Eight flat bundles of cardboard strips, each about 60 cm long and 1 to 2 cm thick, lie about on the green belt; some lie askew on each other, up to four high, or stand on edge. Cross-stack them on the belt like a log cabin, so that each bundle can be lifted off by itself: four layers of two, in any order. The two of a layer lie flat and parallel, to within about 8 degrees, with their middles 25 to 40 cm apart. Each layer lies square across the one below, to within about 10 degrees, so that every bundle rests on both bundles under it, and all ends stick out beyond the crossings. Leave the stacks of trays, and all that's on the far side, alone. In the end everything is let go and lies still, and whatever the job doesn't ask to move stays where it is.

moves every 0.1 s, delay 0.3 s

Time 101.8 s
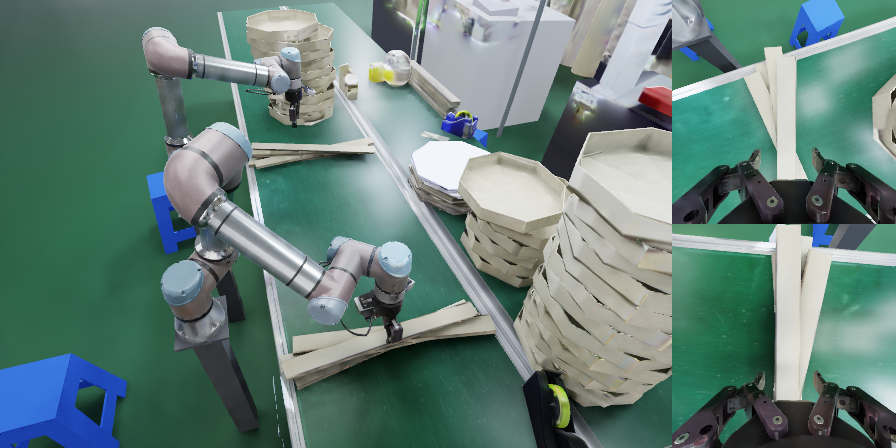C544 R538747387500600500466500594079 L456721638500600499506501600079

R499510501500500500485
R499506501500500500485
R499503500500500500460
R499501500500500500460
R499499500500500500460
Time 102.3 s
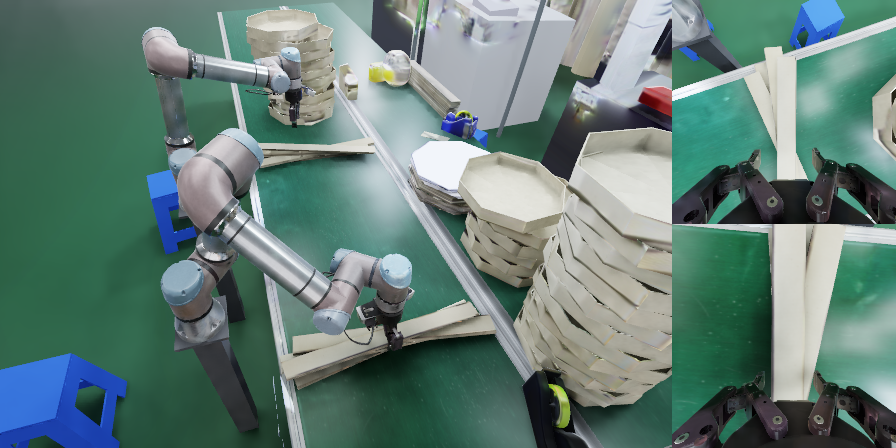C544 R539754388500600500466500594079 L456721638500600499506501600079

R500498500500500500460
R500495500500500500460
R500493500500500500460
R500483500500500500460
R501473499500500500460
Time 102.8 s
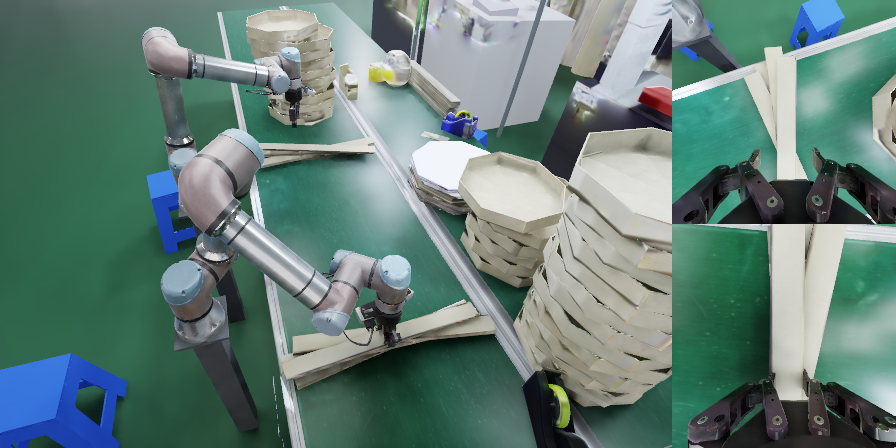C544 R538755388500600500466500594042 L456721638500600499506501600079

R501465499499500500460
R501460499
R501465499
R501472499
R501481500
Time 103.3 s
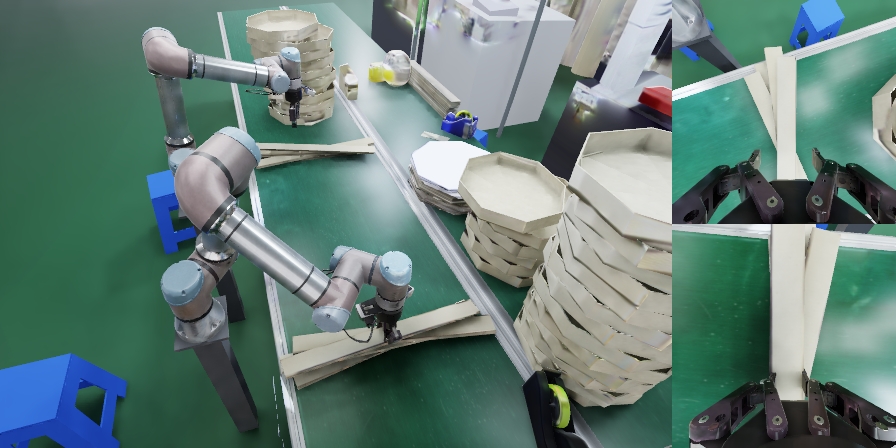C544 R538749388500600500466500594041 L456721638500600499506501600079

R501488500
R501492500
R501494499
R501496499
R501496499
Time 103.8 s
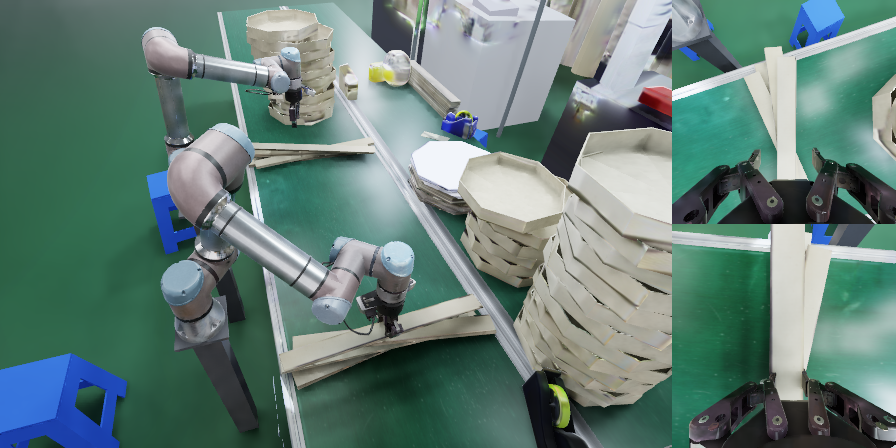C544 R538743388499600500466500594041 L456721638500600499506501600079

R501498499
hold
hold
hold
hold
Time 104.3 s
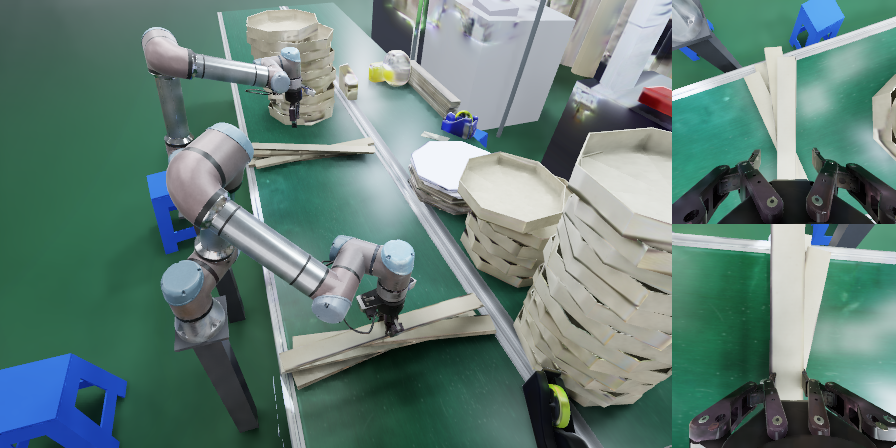C544 R538742388500600499466500594041 L456721638500600499506501600079

R500501503 L503502500
R500501506501499500490 L505503500
R500501521501494500490 L517514500
R501501536501490500490 L528524501
R501501560500483500490 L539544501
R501501580500477500490 L547560501
R501500596500472500490 L544572501
R501500606500469500490 L539580501
R501500612500468500490 L527574500
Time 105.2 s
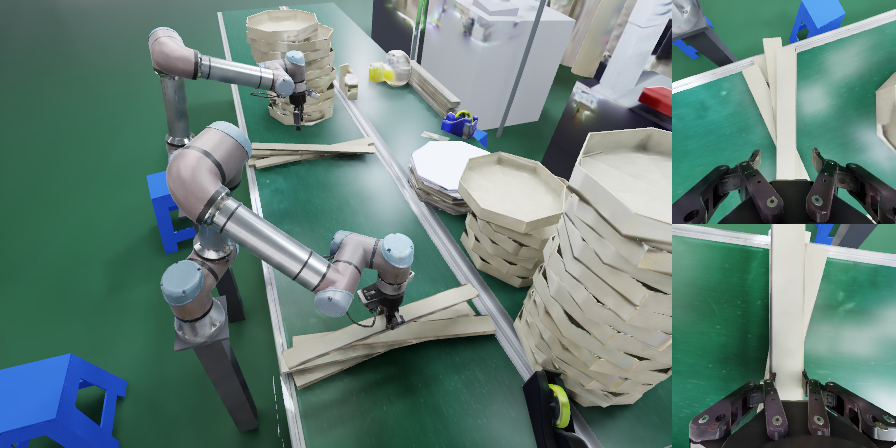C544 R539742398500600500457500590041 L463728639500600500506500600079

R502500615500467500490 L516566500
R501502617500467500490 L508549499
R501502618500466500490 L503534499
R501502618500466501490 L501521499
R501502618500466501490 L500513500
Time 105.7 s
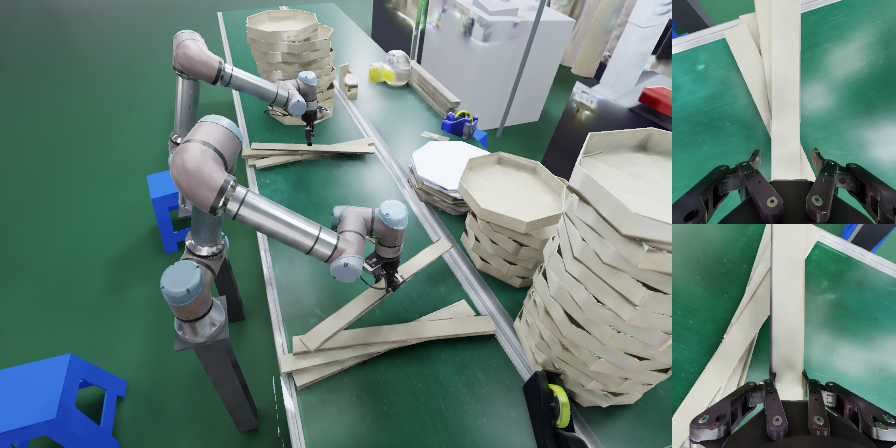C544 R540742430500600500430500572041 L473748639500600500506500600079

R501502618500466501490 L500508500500500500485
R501501618500466500490 L500505500500500500485
R501501618500466500490 L499503500500500500460
R501501618500466500490 L499502500500500500460
R501502619500466500490 L499501500500500500460
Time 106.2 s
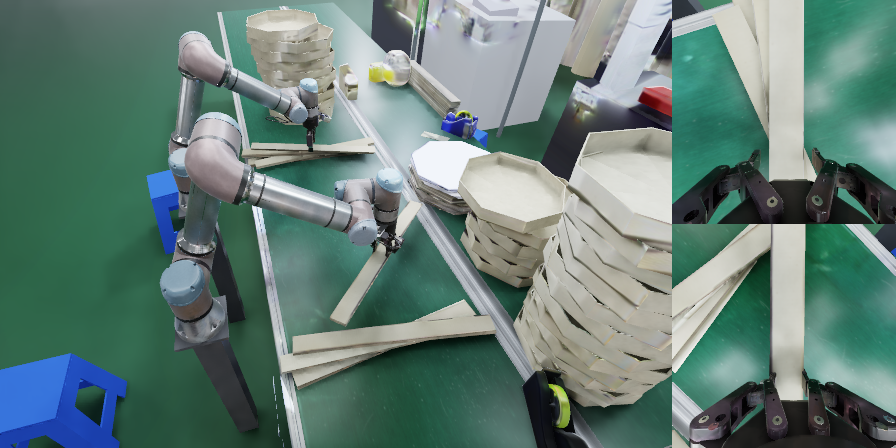C544 R541742465500600500410500543041 L473753639500600500506500600079

R501502619500466500490 L499500500500500500460
R500502618500467500490 L500498500500500500460
R500502618500467501490 L500495500500500500460
R500505611500468501490 L500485500500500500460
R500509604500470501490 L500476500500500500460
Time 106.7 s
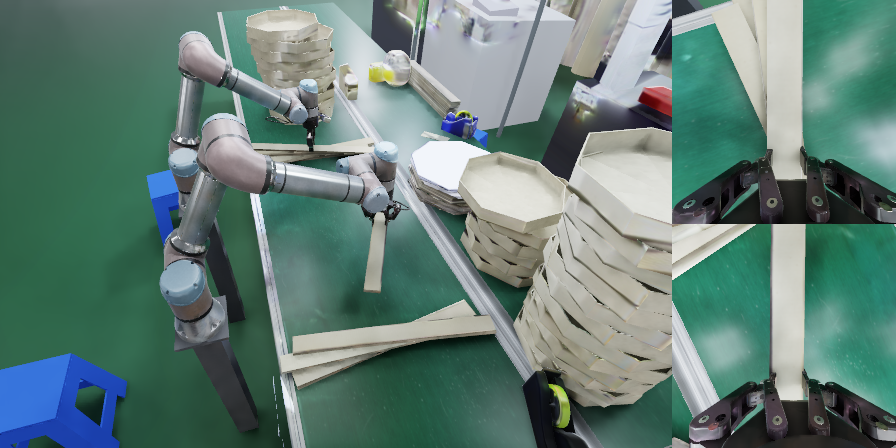C544 R542742500501600500400500509041 L473754639500600500506500600041

R499521584500476500490 L500466500500500500460
R499533566500481500490 L501460500
R499546544500488500490 L501465500
R499556527500492500490 L501471500
R499556515500496500490 L501480500
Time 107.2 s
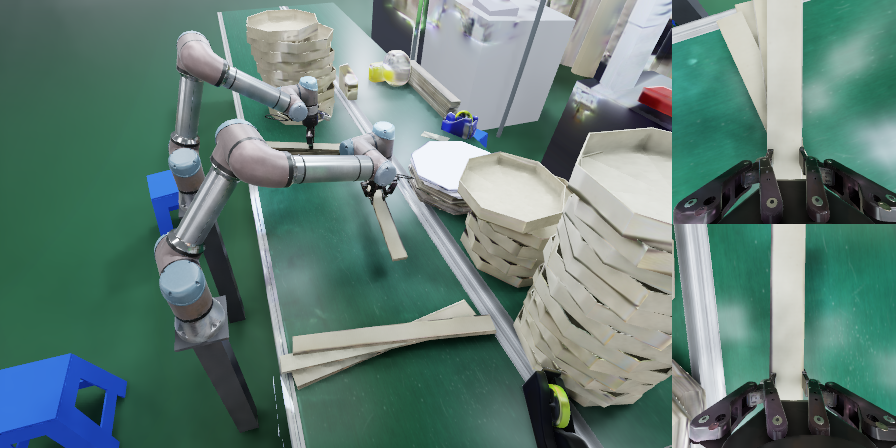C544 R543744531500600500402500479041 L473749639500600499506501600040

R499553507 L501487500
R498542503 L501491500
R498532501 L501494500
R498521501 L501495501
R499514500 L501497500
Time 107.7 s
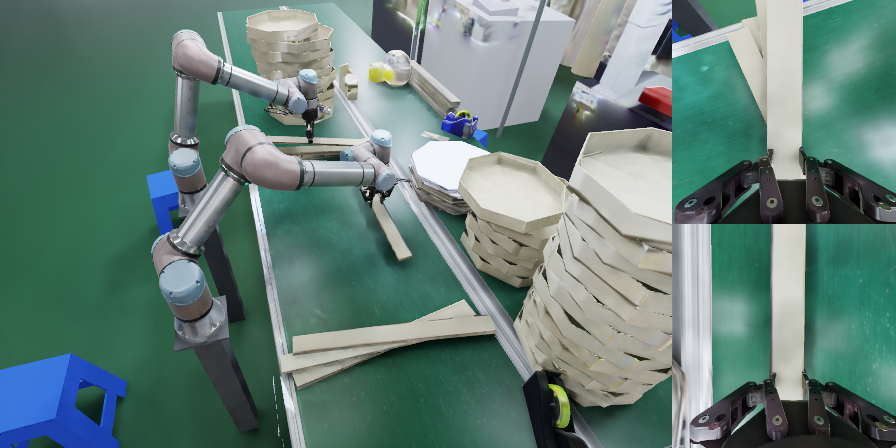C544 R543759537500600500404501473041 L473743639499600499506501600040

R499509500499500501527
R499506500499500501527
R499505500499500501527
R499503500500500500527
R499503500500500500525
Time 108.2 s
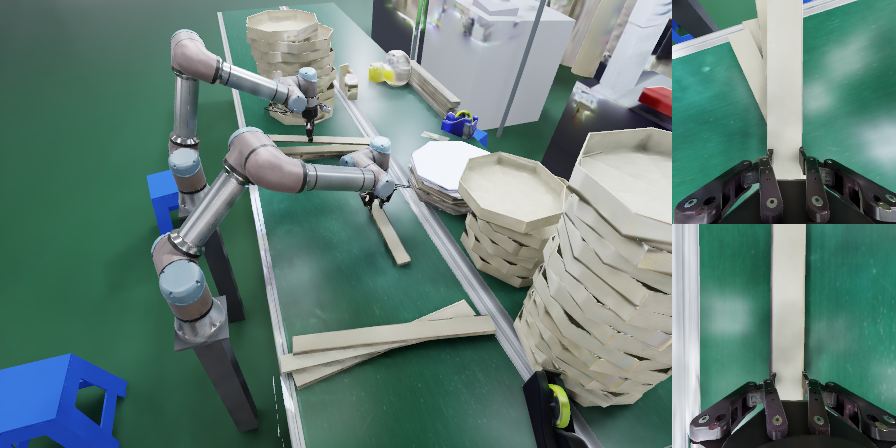C544 R543764537500600500404500472041 L473741639500600500507500600040

R499502500500500500510
R499502500
hold
hold
hold
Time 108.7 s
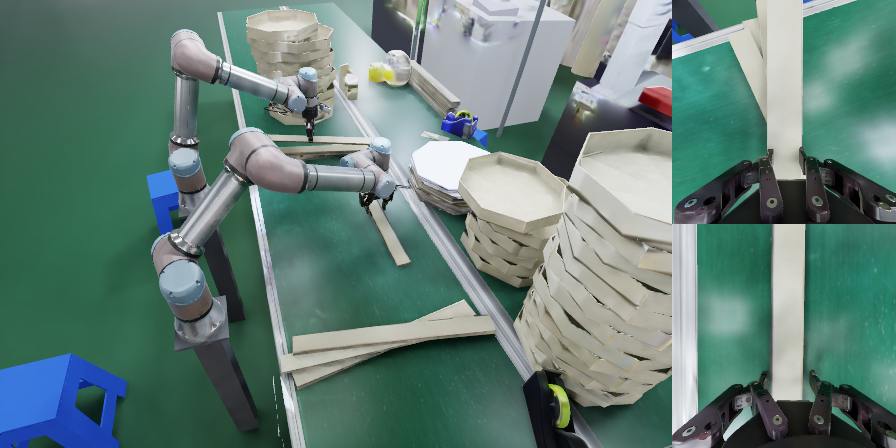C544 R543764537500600500404500472068 L473741639500600500506500600040

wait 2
R500496500 L500501498500501500490
R500492500 L500500495
R500476500 L500500479500506500490
R500460500 L499499464500511500490
R500443493500503500500 L498498440501518500490
R500434486500505500500 L497497420501524500490
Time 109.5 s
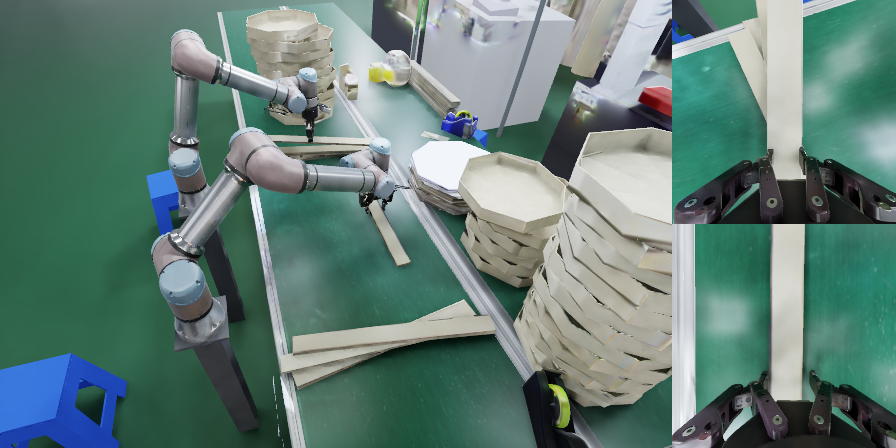C544 R542764537499600500404499472068 L473742638500600500507501600040

R498439465500512500500 L497498404501528500490
R498446446500518499500 L496498393500531499490
R496459424500525499500 L495498388500532499490
R494469408500531499500 L495498385500533499490
R493476397500535499500 L495498383500534499490
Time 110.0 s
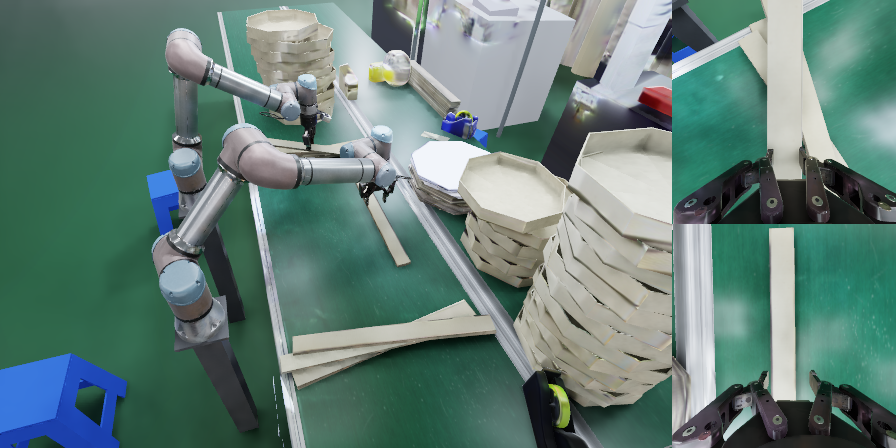C544 R542748532500600500402499478068 L472742616499600500528500596040

R492480390500537500500 L495498382500534500490
R491482387500538500500 L494498382500534500490
R491483385501539500500 L494498382500534500490
R491483385501539500505 L494498382500534500490
R491483385501539499505 L494498382500534499490
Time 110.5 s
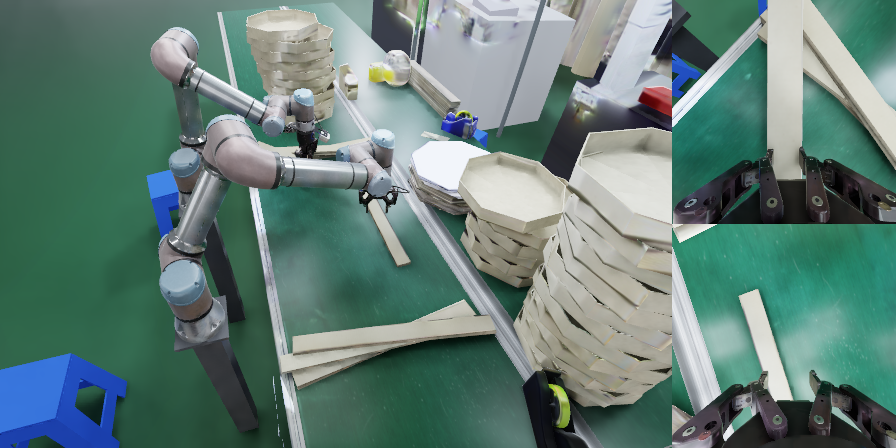C544 R540740504500600499401500512068 L471742581499600500559500580040

R491483385500539499506 L494498382500534499490
R491483385500539499506 L494498382500534499490
R491483385500539500500 L495501389500532500490
R491483385500539500500 L495504396500530500490
R491484385500539500500 L497518416500524500490
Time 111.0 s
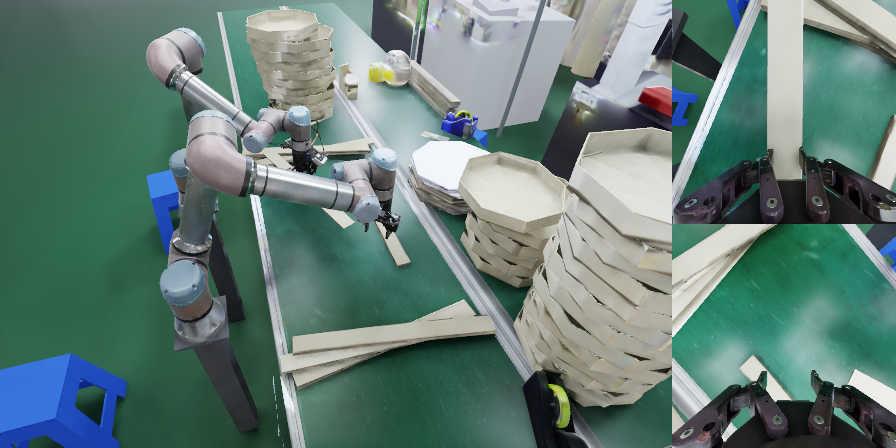C544 R538736469500600500413500550073 L470742546500600500584500555040

R490484385500539500500 L497530435500519500490
R490484385500539500500 L498544457499513500490
R490484385500539500500 L499554474499508500490
R490484387500538500500 L499555487500504500490
R490484388500538500500 L499552493
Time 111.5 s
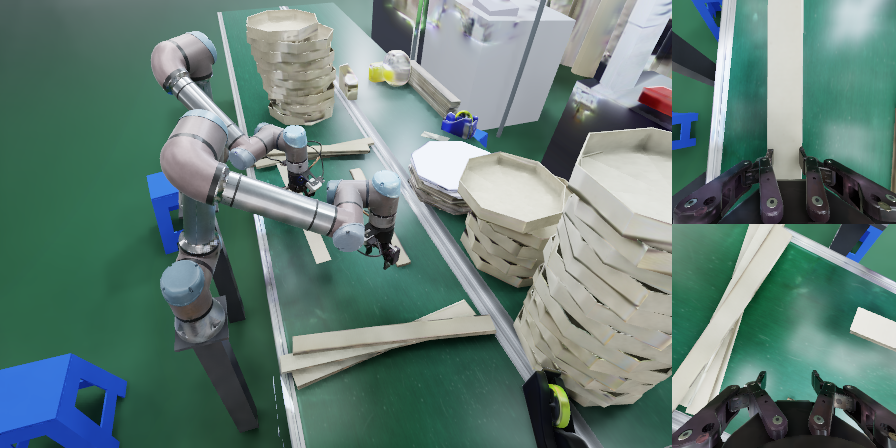C544 R535731434500600500440500580073 L468747519500600501595500531040

R491486401500534500500 L499540497
R492487413500530500500 L500529499
R494490436500522500500 L500518500
R496492455500515500500 L500511500
R498494473500509499500 L500506500500500500528
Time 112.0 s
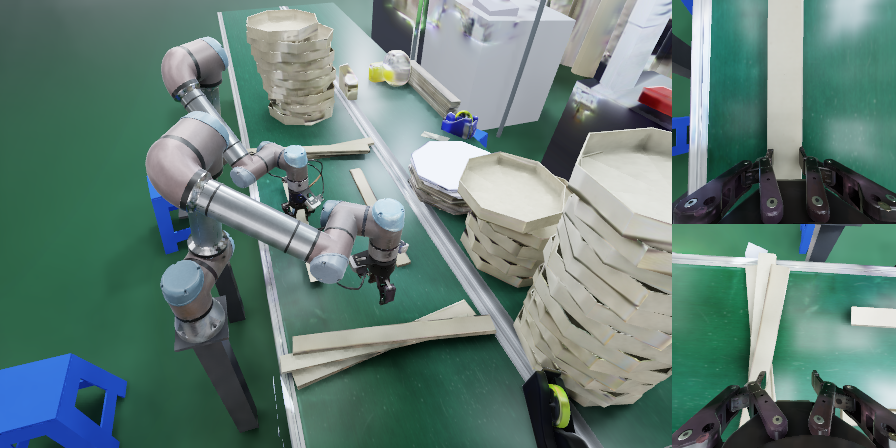C544 R533727402499600500475500597073 L468762516500600500596500528040

R499495485500505499500 L501503500500500500528
R500496492 L501501500500500500528
R500497496 L501500500500500500528
R500498498 L501500500499500499525
R500498498 L501499500499500499510
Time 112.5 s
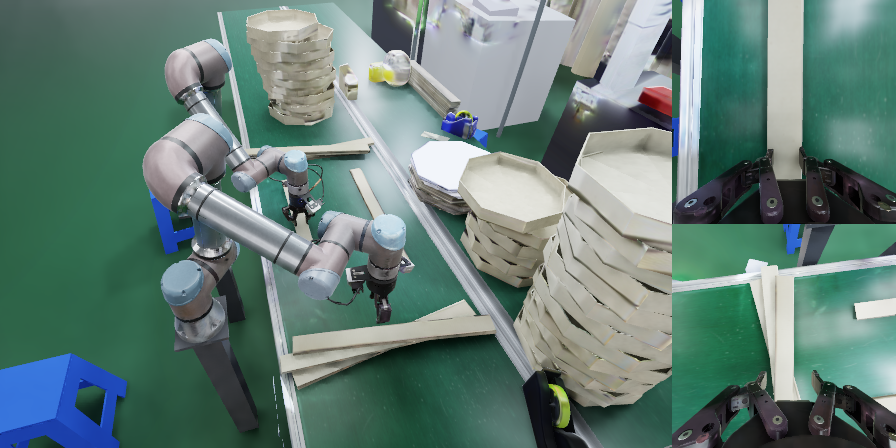C544 R532725391500600500487500599073 L468764516499600501596500528043

L501499500
L500500500
hold
hold
hold
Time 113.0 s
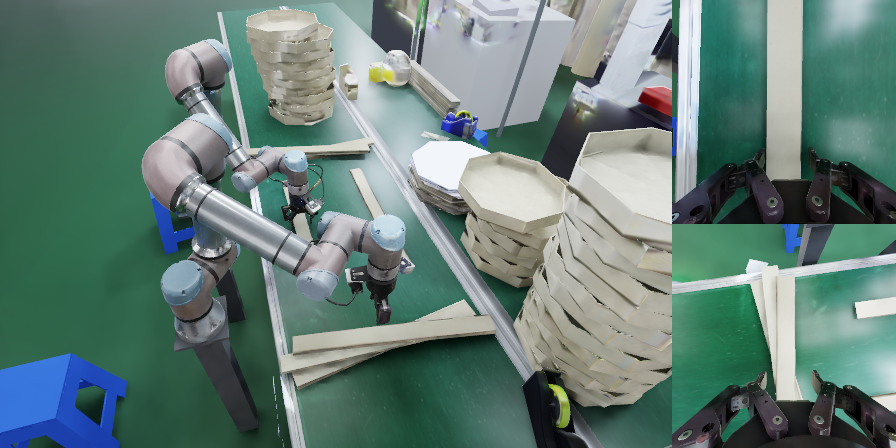C544 R532725391500600500488500599073 L468765516500600500596500528068

hold
R504504501 L499496500
R507507502 L499492500
R521523503 L499476500
R535539505 L500460501
R544561506 L499445508500497500500
R549579507 L498435516500495500500
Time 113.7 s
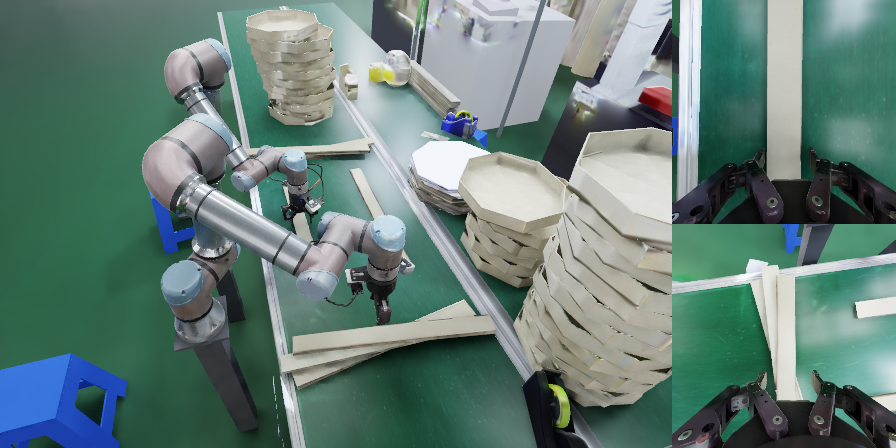C544 R532726391500600500488500599073 L468763516500600500596500528068

R539583506 L494441539500488500500
R529582504 L491449558500482500500
R517564503 L487461579500475501500
R508548502 L485470595500469501500
R503531502 L482476606501466501500
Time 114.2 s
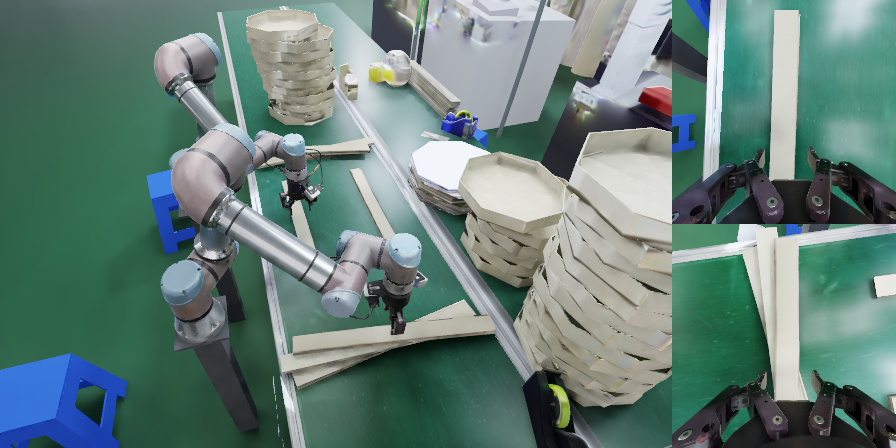C544 R545745392500600500488500599073 L467747522500600500594500533068

R501518502 L481479611501464501500
R501511501500499501490 L480481614501463500505
R500506501500499501490 L480481616500463500505
R500504501500499501460 L480482616500463500506
R500502501500499500460 L480482617500462500506
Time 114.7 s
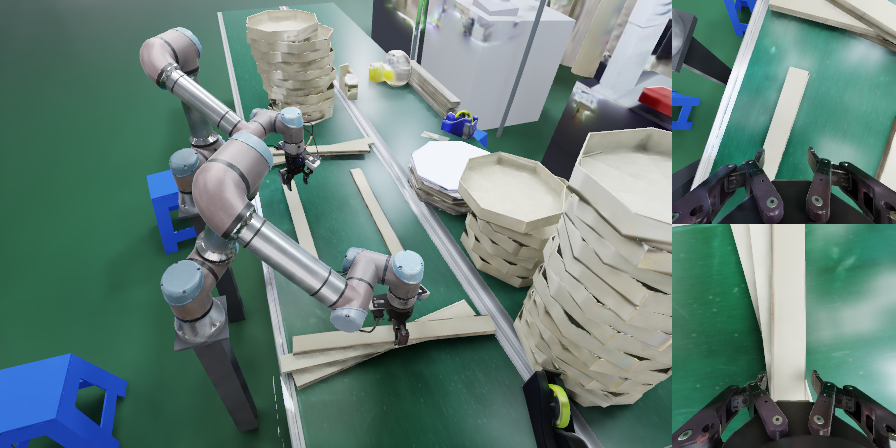C544 R547757392500600500488500599073 L463738552500600500578500562068

R501500500500500500460 L480481616500462500500
R501499500500500500460 L480481616500462500500
R501496500500500500460 L480481617500462500500
R500494500500500500460 L480481617500463500500
R500485500500500500460 L480482616500463501500
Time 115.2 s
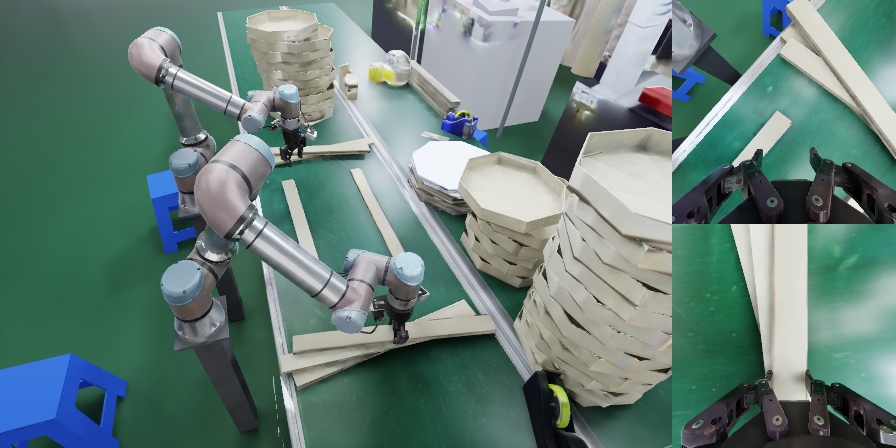C544 R547758393500600500487500599043 L458733587500600500549500587074

R500476500500500500460 L480482614500464501500
R500467500500500499460 L482484602500467501500
R500462500 L484486590500471500500
R500467500 L488490567500478500500
R500474500 L492494547500485500500
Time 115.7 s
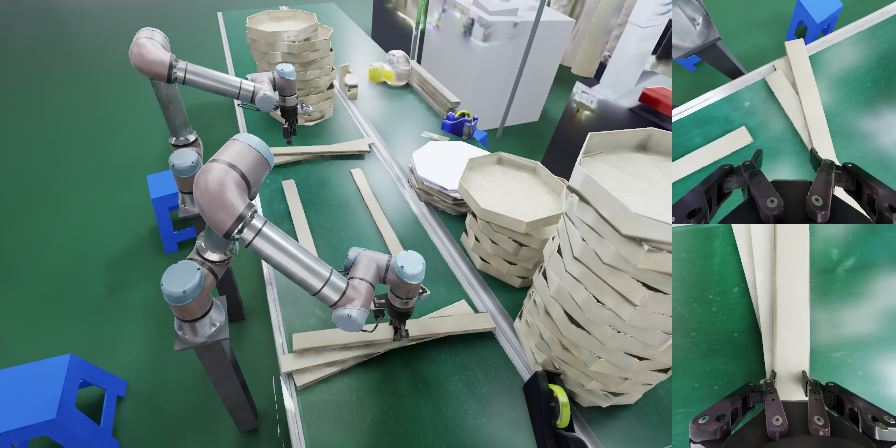C544 R547755393499600500487500599041 L452727621500600500512500599074

R500482500 L495497529500491500500
R500489500 L498499516500495501500
R500493499 L499500508
R500496499 L500501504
R500497499 L500501502
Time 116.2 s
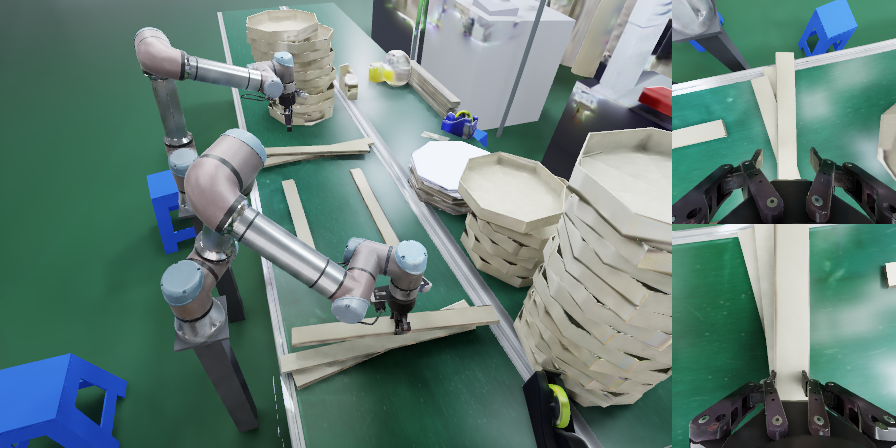C544 R547747393500600500487500599041 L449724637500600500494500600074

R500498499
R500498499
hold
hold
hold
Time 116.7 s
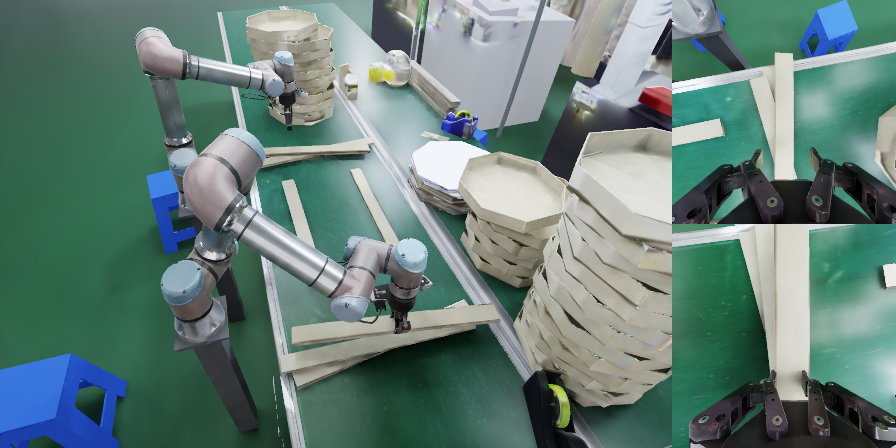C544 R547746393500600500487500599041 L449724638499600500493500600074

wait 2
R499501503 L504503500
R498501506 L507506500
R494501519 L521523502
R489501533500499500490 L535539503
R482501555500498500490 L543562503
R476501573500497500490 L548579503
R471501589500496500490 L538583502
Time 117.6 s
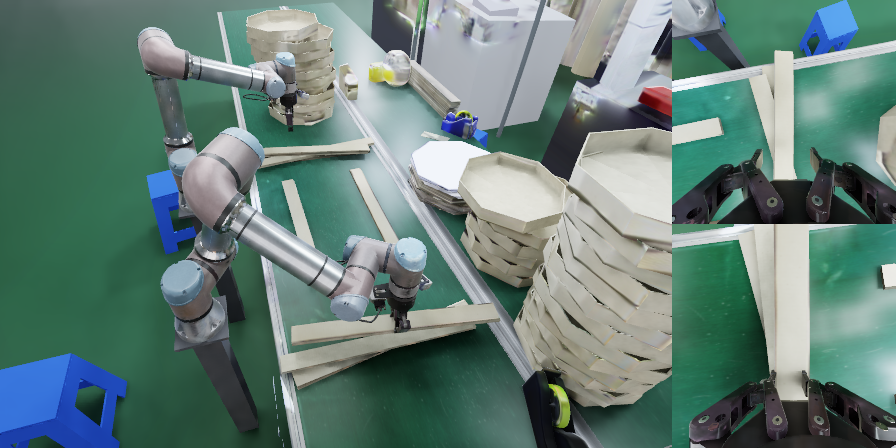C544 R546746395500600500487500599041 L452728639499600500493500600074

R467501599500495500490 L527582501
R465500605500495500490 L515565500
R464500608500495500490 L508548500
R463500609500495500490 L503530499
R463501609500495500490 L501518499
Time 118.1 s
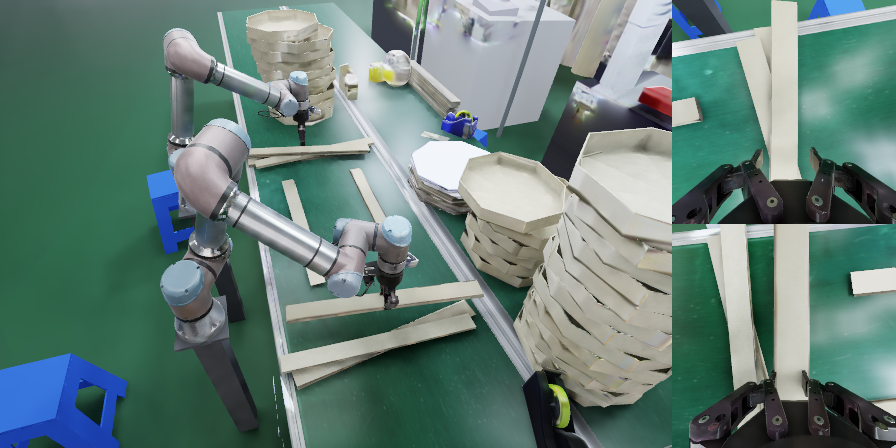C544 R539746419500600500483500599041 L464750640499600500493500600074

R463501610500495500490 L500510499500500499490
R462501610500495500490 L500505499500500499490
R463501609500495500490 L500503499500500499460
R463501608500495500490 L500502499500500500460
R466507599500496500490 L500501499499500500460
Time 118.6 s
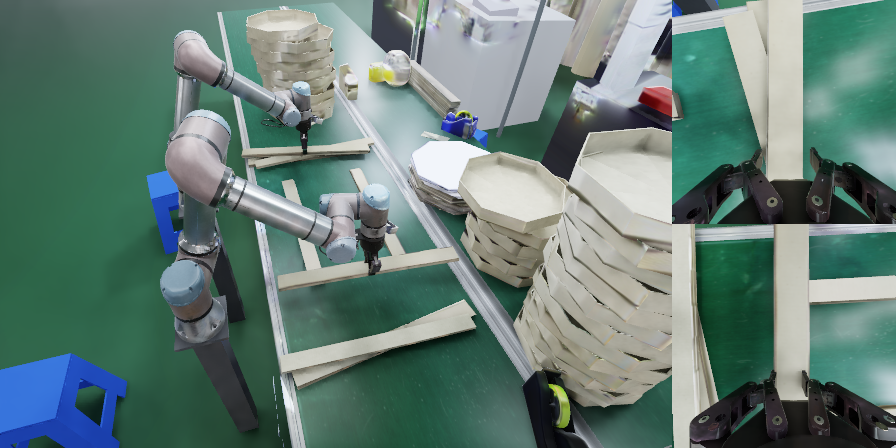C544 R529746451500600500478500598041 L464757640500600500493500600074

R469513590500496501490 L500499500499500500460
R475525570500497501490 L500497500500500500460
R482535552 L500494500500501500460
R488540533 L500484500500501500460
R493542519 L500474500500501500460
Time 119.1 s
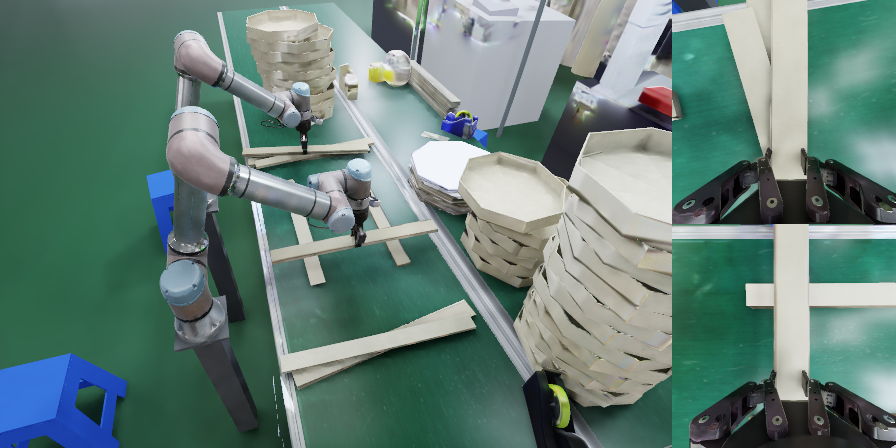C544 R519747481500600500474500597041 L464758640500600500493500600042

R495535510 L501465501500500500460
R497528505 L501459501
R498519503 L501464501
R498512501 L501471501
R498508501500500500527 L501480501
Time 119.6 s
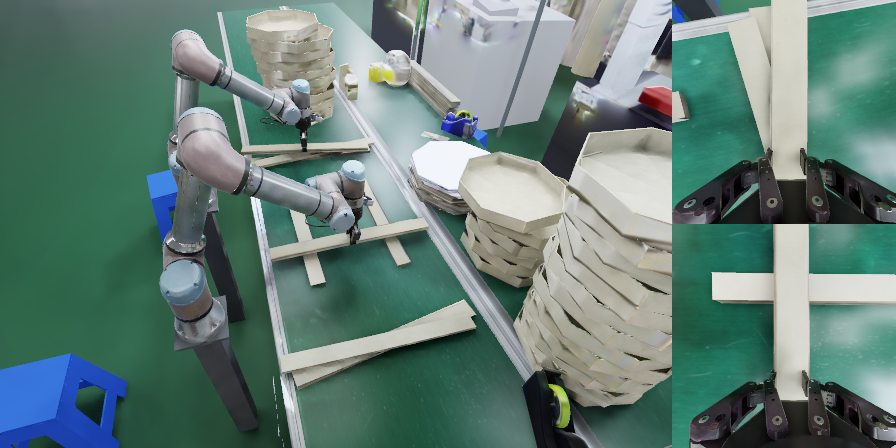C544 R517758489500600500473500596041 L464752639500600499493500600042

R498505500500500500527 L500487501
R498504500500500500527 L500492501
R498503500500500500527 L500494501
R498503501500500500525 L501495501
R499502501500500500510 L501496501
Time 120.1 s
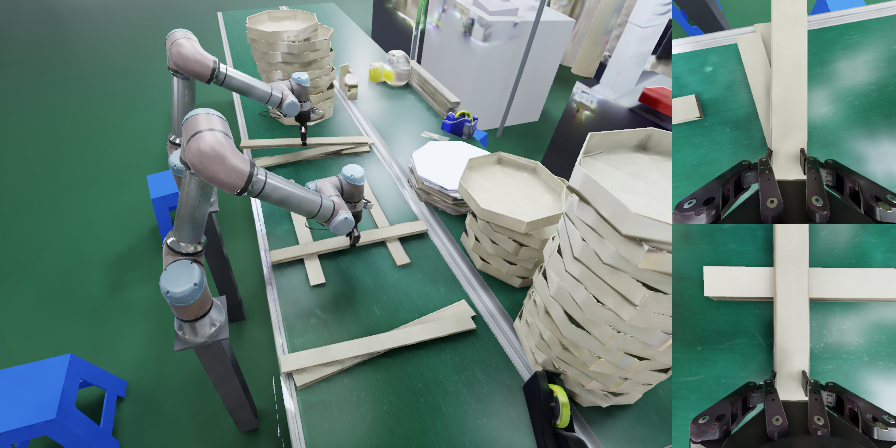C544 R516760489500600500473500596043 L464746639499600499493501600042

L501496501
L501497501
L500499500
hold
hold
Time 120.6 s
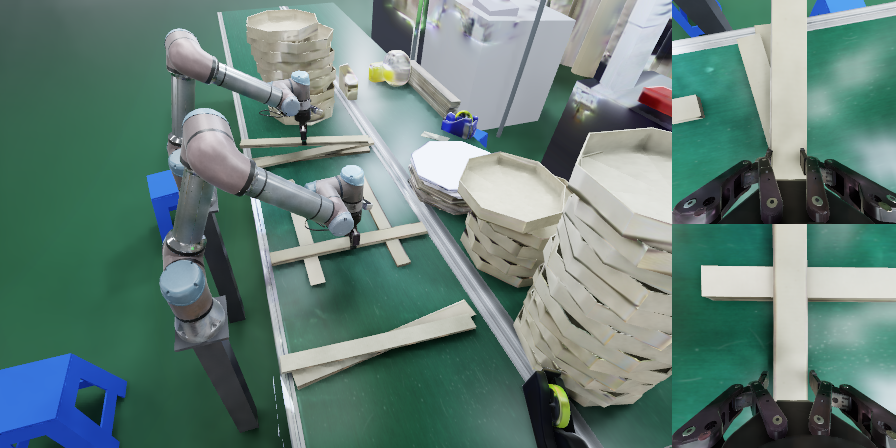C544 R516761490500600500473500596068 L464745640500600500493500600042

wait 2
R500495500 L501501497
R500491500 L502501494
R500476499 L508501479500499500490
R501461499 L514500464500498500490
R501453491 L524500441500496500490
R502450484 L531500422500494500490
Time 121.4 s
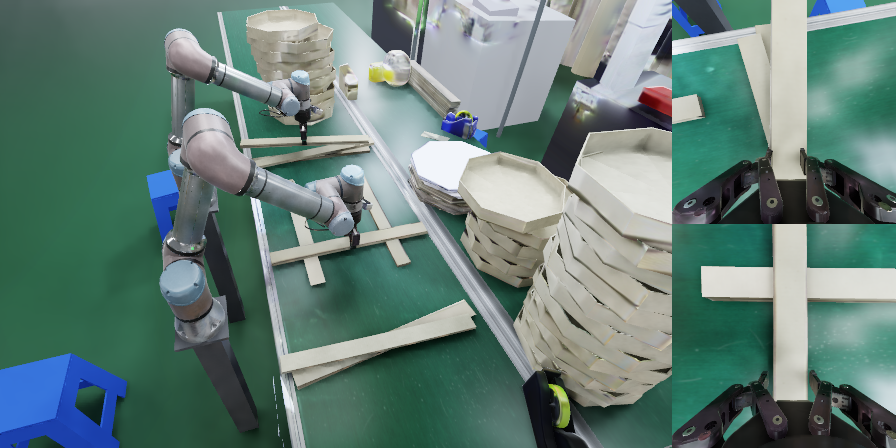C544 R516760490500600500473500596068 L465745639500600500493500600042

R503457463 L537500407500493500490
R504465444 L541500397500492500490
R505471423 L543500391500491500490
R504477406 L544500388500491500490
R505479395500501500504 L544500387500491500490
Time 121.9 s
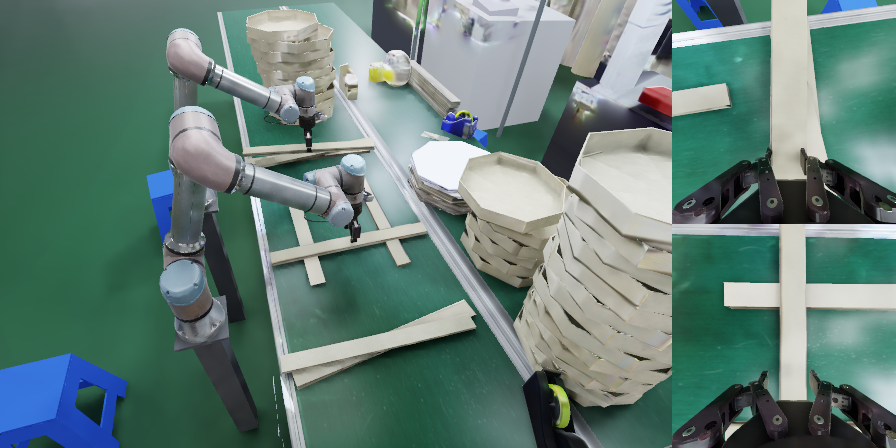C544 R517747484500600500473500596068 L473745618500600500487500599043

R505480389 L544500387500491500490
R505480386500502500505 L541504394500492500490
R505480385499502500505 L538509401500493500490
R504480384 L530522421500494500490
R504480384 L523533440500496500490
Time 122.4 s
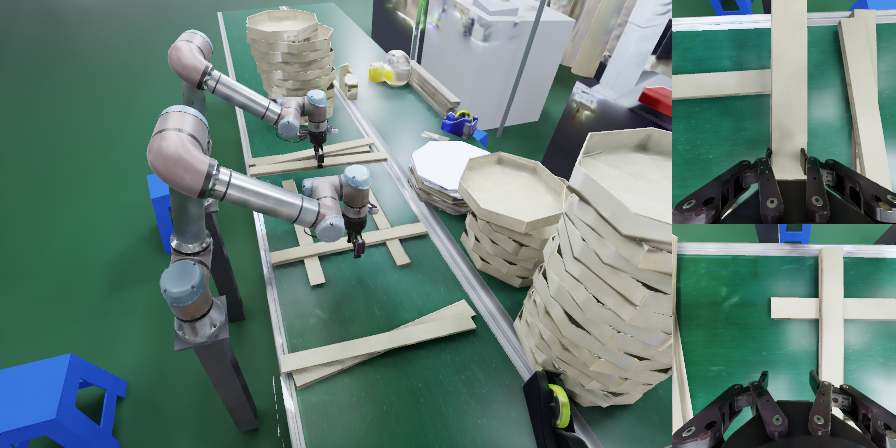C544 R519740455500600500473500596070 L487745585500600500478500598043

R504480384 L515541461
R504480384500501501500 L509545477
R504480385 L504539487
R505480386500502500500 L501532494
R504482398500502500505 L500522497
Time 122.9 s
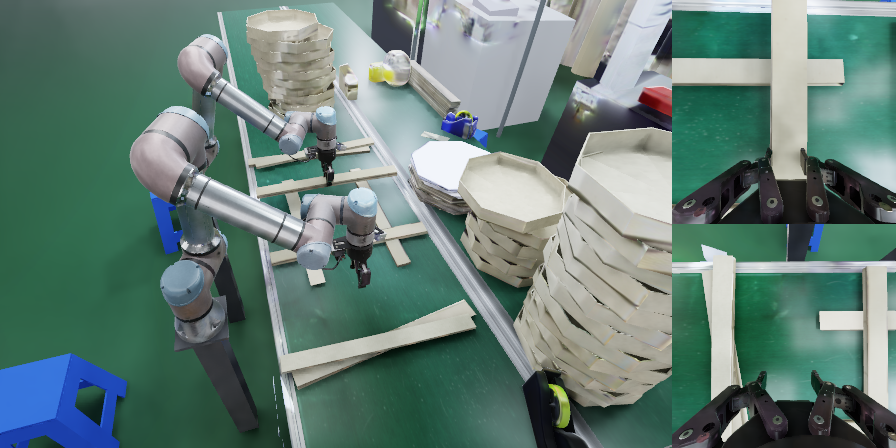C544 R520734420500600500475500597072 L494752566500600500473500596043

R504484410500501500505 L500514498
R502488434500501500505 L500509499500500500526
R502492454500501500505 L500505499500500500526
R501495472 L499504499500500500526
R500497484 L499503499500500500526
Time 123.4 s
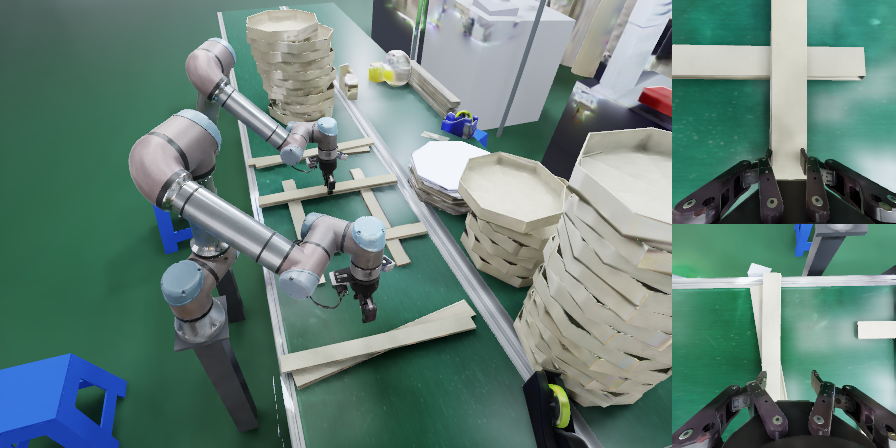C544 R522729390500600500476500597076 L495760564500600500473500596043

R500499492 L499502500500500501524
R500499496 L499502500500500501509
R500500498
hold
hold
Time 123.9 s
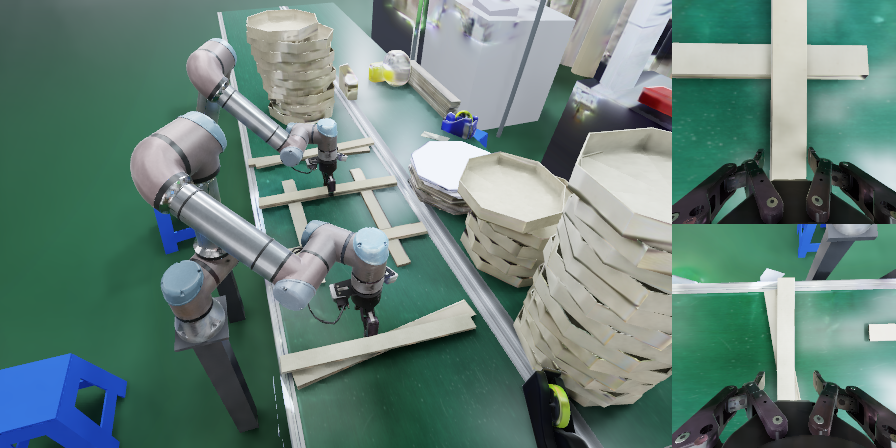C544 R522728383500600500477500597078 L494761564500600500473500596069

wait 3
R504503501 L501495500
R507506501 L501491500
R521523505 L500476500
R534540509 L500460501
R541562511 L497452508
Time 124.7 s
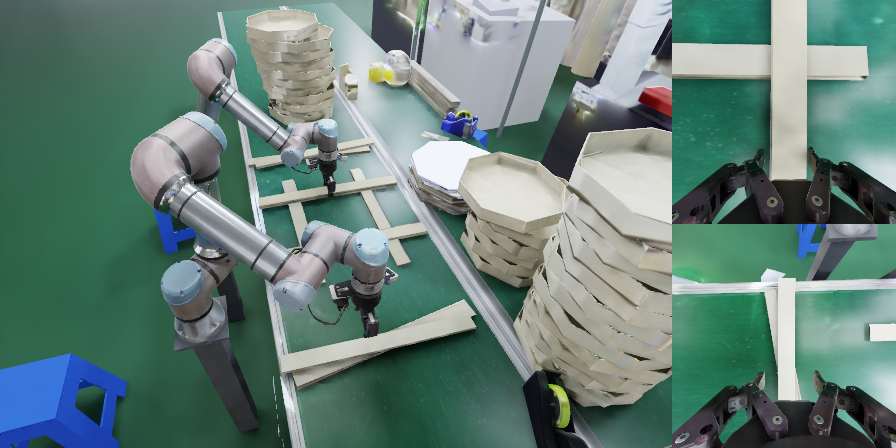C544 R522728383500600500477500597078 L494761564499600500473500596068

R545580512 L494448515
R535583510 L486455534500499499500
R525581508 L478462551500498499500
R514564505 L470467571
R506548504 L463471585500497500500
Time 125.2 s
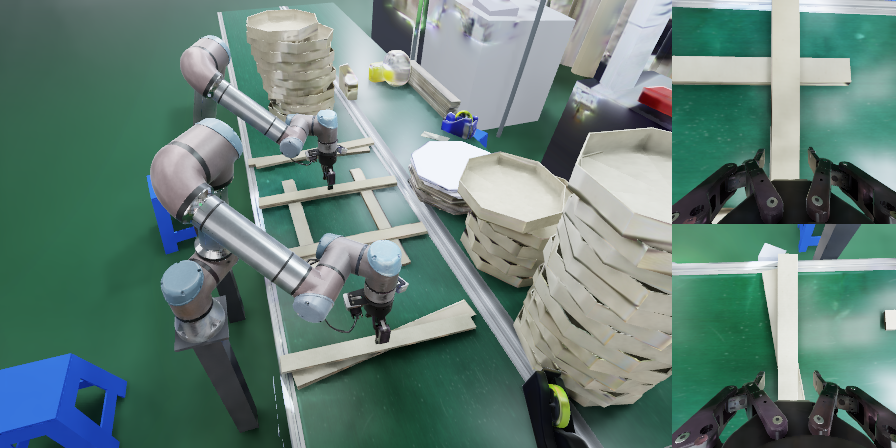C544 R533744385500600500477500597078 L494749566499600500473500596068

R502530503 L458473595500497500505
R501518502 L455474601500496500505
R500510502500499500486 L454474604500496500507
R500506502500499500486 L453474605500496500507
R499503502500499500460 L453474604500497500505
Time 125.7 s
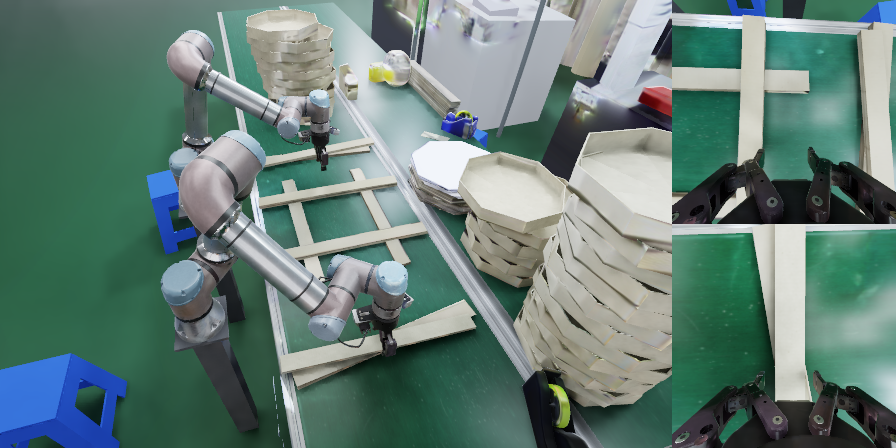C544 R536759386500600500477500597078 L484740590500600500470500595068

R499502502500499500460 L454473603500497500500
R499500501500500500460 L459476592
R499499501500500500460 L464479581500497500500
R500497501500500500460 L473484560
R500494500500500500460 L481489542
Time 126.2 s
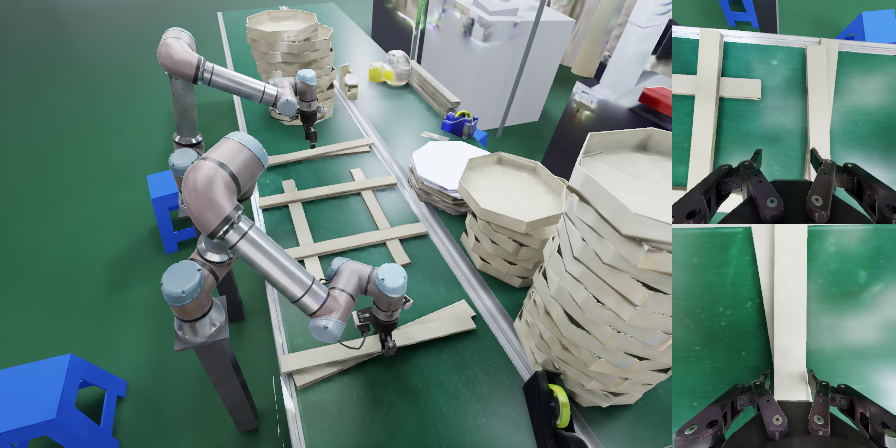C544 R536761386500600500476500597053 L471732621499600500467500594076

R500484500500500500460 L488494525
R500474500500500500460 L494497514
R501465499500500500460 L497499507
R501460499 L499500503
R501465500
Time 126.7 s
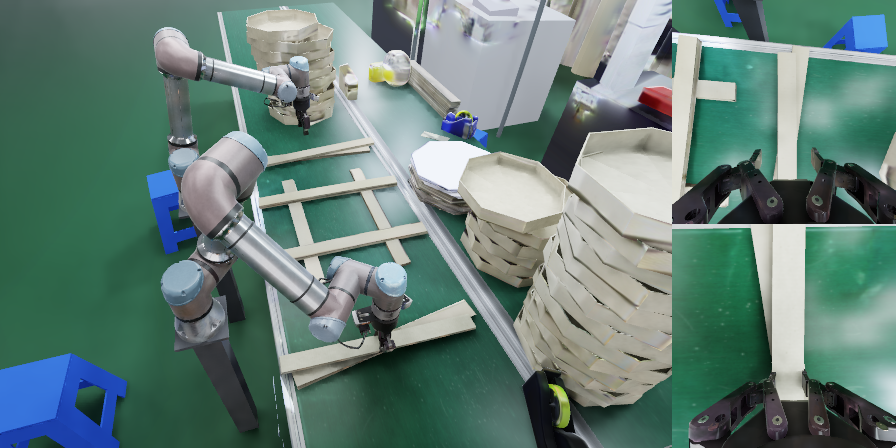C544 R536759386500600500476500597041 L464728636500600500465500594077

R501471500
R501480500
R501487500
R501492499
R501495499
